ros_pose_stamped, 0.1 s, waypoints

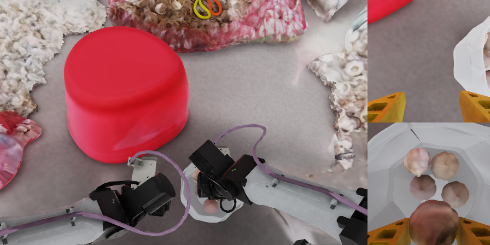R 213 -133 112, 24 3 -97, 1 -100 -3, 39. L 199 28 127, 48 -27 -84, -14 -96 23, 51. Camera -4 5 870, 48 -8 -88, -4 -100 6
right_pose: {position: {x: 0.2126, y: -0.1328, z: 0.1118}, orientation: {x: -0.993, y: -0.002, z: -0.121, w: 0.016}}
right_gripper: {position: 0.0393}
left_pose: {position: {x: 0.1985, y: 0.0275, z: 0.1270}, orientation: {x: 0.957, y: -0.039, z: 0.254, w: 0.130}}
left_gripper: {position: 0.0512}

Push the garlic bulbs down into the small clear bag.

right_pose: {position: {x: 0.2164, y: -0.1360, z: 0.0644}, orientation: {x: -0.992, y: 0.000, z: -0.128, w: 0.007}}
right_gripper: {position: 0.0335}
left_pose: {position: {x: 0.2060, y: 0.0219, z: 0.1407}, orientation: {x: 0.946, y: -0.038, z: 0.282, w: 0.152}}
left_gripper: {position: 0.0502}
